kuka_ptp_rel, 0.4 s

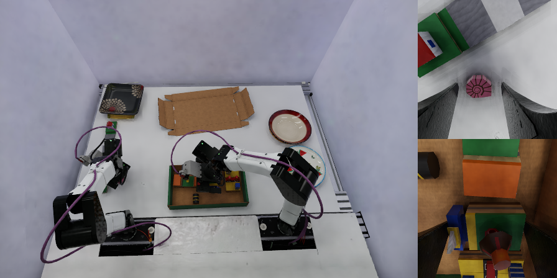R joints 54 101 63 -36 -12 -35, 186 -20 28, -1 34 -94, 100 1 -1, 92. L joints 6 72 34 -34 -25 -53, 214 377 23, 22 45 -87, 90 -44 0, 55. Camera -158 4 953, 51 -2 -86, -3 -100 1

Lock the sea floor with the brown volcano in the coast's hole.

R: PTP_REL {A1 0.17, A2 -0.16, A3 -0.23, A4 0.21, A5 0.40, A6 0.07}
R: GRIP(52.0)
L: PTP_REL {A1 -0.04, A2 -0.06, A3 0.07, A4 -0.04, A5 -0.30, A6 0.00}
L: GRIP(15.6)
